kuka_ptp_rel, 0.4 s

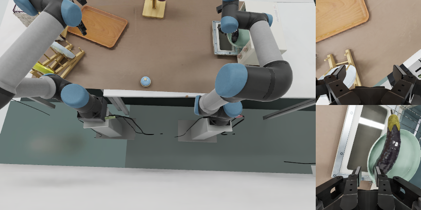R joints -186 -96 111 -113 -111 -23, 468 -422 162, 8 -37 -93, 27 -89 38, 26. L joints -205 -116 116 -89 -89 18, 333 417 299, -1 2 -100, -68 -73 -1, 85. Camera -280 4 1004, 29 0 -96, 3 -100 1

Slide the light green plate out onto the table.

R: PTP_REL {A1 0.22, A2 9.36, A3 -6.79, A4 4.69, A5 -1.26, A6 23.44}
R: GRIP(25.6)
